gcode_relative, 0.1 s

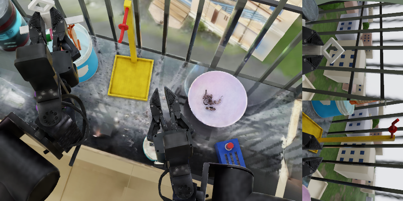R 406 -43 136, 96 -5 -28, -4 -100 4, 15. L 565 159 300, 98 1 -18, 1 -100 -1, 18. Camera 174 34 891, 28 -6 -96, -21 -98 0

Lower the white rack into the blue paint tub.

T2 G91 G1 X11.8 Y-0.2 Z-7.1 A-0.4 B0.3 C-0.6 S0.0
